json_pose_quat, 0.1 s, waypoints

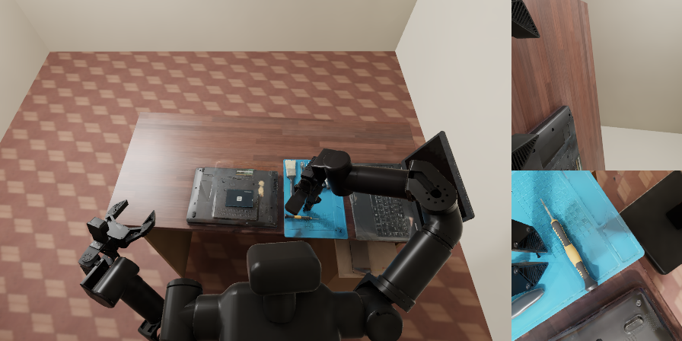R 408 -129 23, 1 1 -100, 59 81 1, 11. L 378 438 122, 90 -36 -25, -38 -93 -1, 103. Camera -91 44 1098, 52 0 -85, -1 -100 -1
{"right": {"position": [0.408, -0.129, 0.023], "rotation": [0.003, 0.311, 0.950, 0.005], "gripper": 0.011}, "left": {"position": [0.378, 0.438, 0.122], "rotation": [0.113, 0.776, -0.155, 0.601], "gripper": 0.103}}

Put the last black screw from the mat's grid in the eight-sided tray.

{"right": {"position": [0.407, -0.130, 0.012], "rotation": [0.003, 0.313, 0.950, 0.002], "gripper": 0.012}}
